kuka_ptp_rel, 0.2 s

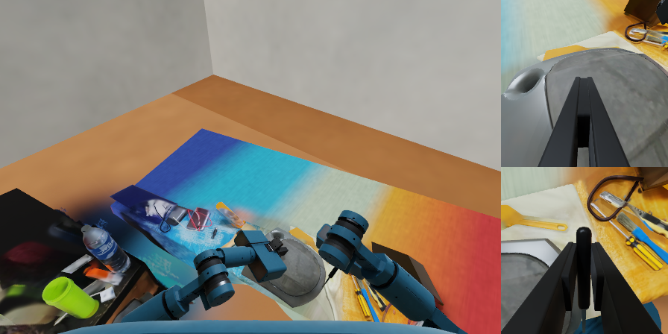R joints 122 -96 40 98 8 -124 -84, 390 -250 98, 17 -18 -97, -70 -71 1, 11. L joints -93 -102 152 -95 5 56 -3, 431 -86 94, 40 -66 -63, -86 -51 -1, 0. Torso joints 29. Base. Camera 61 0 800, 73 2 -68, 1 -100 -2

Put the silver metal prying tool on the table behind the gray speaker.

R: PTP_REL {A1 2.00, A2 -1.43, A3 -4.53, A4 -2.13, A5 -3.78, A6 0.09, A7 1.57}
R: GRIP(0.0)
L: PTP_REL {A1 0.92, A2 -0.24, A3 -0.80, A4 0.00, A5 0.14, A6 -0.62, A7 1.45}
SET_base({forward 0.0, left 0.0, turn_left -0.04})
